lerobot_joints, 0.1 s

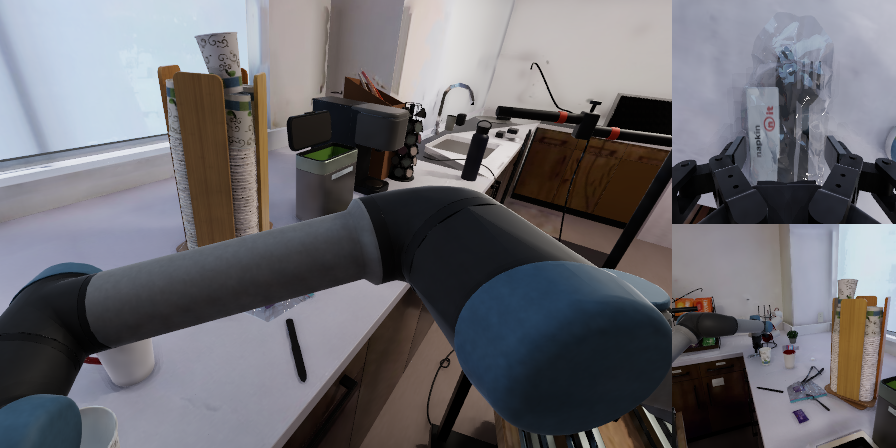R joints -149 -27 40 -103 -90 31, 666 560 34, 0 0 -100, 1 -100 0, 69. Camera 339 538 536, 23 -84 -48, -95 -30 8
{"j1.pos": -148.7, "j2.pos": -27.3, "j3.pos": 40.4, "j4.pos": -103.3, "j5.pos": -90.1, "j6.pos": 30.9, "grip.pos": 81}

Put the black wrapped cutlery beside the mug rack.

{"j1.pos": -148.7, "j2.pos": -26.2, "j3.pos": 41.0, "j4.pos": -105.0, "j5.pos": -90.2, "j6.pos": 31.0, "grip.pos": 59}
